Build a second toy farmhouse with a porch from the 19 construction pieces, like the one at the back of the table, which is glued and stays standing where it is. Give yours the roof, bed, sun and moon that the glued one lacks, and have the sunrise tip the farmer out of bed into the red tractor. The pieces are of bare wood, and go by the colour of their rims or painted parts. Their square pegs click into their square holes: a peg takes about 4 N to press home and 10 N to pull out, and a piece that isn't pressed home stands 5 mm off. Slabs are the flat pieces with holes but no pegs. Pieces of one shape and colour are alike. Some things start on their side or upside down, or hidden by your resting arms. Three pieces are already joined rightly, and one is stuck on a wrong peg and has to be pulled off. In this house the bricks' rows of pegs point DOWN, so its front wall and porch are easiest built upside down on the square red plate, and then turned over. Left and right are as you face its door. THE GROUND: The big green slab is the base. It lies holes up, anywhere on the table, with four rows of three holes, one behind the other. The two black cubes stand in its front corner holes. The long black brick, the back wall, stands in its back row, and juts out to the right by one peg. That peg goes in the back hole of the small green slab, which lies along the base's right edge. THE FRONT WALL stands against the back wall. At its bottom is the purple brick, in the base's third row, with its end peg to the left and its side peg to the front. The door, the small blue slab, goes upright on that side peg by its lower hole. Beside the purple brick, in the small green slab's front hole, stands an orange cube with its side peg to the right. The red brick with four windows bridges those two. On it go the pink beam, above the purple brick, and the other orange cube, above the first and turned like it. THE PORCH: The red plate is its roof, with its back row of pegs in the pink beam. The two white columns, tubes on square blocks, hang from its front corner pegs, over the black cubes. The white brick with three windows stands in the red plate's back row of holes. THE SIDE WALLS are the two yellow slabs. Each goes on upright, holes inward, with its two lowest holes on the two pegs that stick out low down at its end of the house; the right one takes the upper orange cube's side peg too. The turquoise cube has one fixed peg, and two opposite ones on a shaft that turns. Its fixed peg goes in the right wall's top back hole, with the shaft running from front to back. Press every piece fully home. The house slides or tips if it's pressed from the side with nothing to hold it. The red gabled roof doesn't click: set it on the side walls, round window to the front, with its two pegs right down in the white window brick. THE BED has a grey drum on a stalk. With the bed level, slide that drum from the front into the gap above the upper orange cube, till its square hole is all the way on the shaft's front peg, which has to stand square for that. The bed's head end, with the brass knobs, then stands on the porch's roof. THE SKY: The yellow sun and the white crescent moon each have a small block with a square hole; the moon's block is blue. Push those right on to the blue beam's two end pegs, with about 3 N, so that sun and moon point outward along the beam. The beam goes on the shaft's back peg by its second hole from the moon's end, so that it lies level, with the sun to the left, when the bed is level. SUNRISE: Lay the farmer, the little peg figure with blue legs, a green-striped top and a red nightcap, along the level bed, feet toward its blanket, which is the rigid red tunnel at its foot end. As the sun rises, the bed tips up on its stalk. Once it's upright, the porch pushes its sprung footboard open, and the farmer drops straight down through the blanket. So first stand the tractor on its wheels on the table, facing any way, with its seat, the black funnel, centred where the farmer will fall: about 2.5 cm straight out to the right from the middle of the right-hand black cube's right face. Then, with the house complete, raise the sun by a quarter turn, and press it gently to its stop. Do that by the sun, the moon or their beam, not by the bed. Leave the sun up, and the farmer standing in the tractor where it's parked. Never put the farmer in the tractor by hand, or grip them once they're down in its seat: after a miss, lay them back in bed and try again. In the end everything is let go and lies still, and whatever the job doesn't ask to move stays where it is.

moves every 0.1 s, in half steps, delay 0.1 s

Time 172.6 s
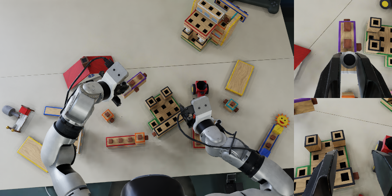C572 R534710316465549580592502539044e585680250 L486700327553572544565499424017e443676271

R498476472507478515500 L495426466508518471490
R490464473510474521508 L503424458508522467490
R488464469510470523508 L502422450511524463490
R492468475511476519500 L503430458510520469490
R490462475513474519500 L508428452512520467490
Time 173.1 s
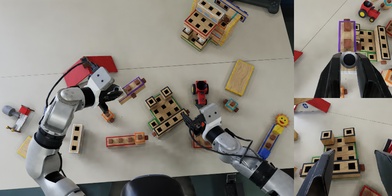C572 R535706308446541573583512554052e587673242 L482689318570560539556488418017e436675264

R488464467512470523500 L510426445511522463490
R494472473509478517500e502490476 L507438454510518469490
R492464475513476519500e502500478 L512434453512520467490
R488466467510472521500 L514436443513524463490
R487468459510466525500 L517434431513526457490
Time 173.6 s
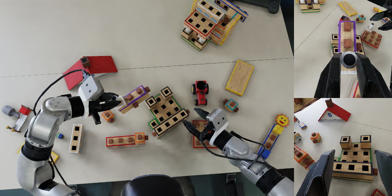C572 R533701301428528563569521570052e588671237 L483681307585543530542478412017e432678257

R485464457510464527500 L521434427513526455490
R483468457510464527500 L527442430513526455490
R483472455508464525500 L531446432515526455490
R479476456506464527500 L539456437515526455490
R477480456504464526500 L542464441513526455490
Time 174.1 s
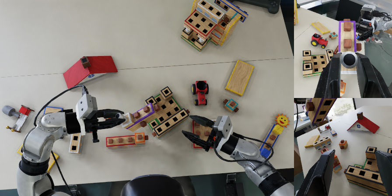C572 R530694294411509544545525586052e588673235 L488675294597517517521472406017e430685251

R479484462502468524500 L554480450512518467490
R480490468501474518500 L557494458509508481490
R484494475499480514500 L555502466509504491490
R488500479497484510500 L544502471507504492490
R484496479499480514500 L525496484505502492490
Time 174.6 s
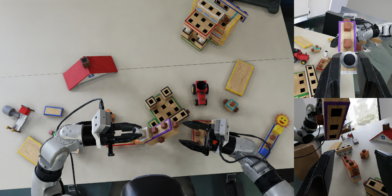C572 R526689287403493525522526594052e587678236 L499676285600502508508474404017e434695249

R480492478501476516500 L511490493503502492490
R478492478499478516500 L502486496502502494490
R485502483495486508500 L500486496502502494490
R487502485497488508500 L498486498502502494490
R487500487499486508500 L498486498502502494490
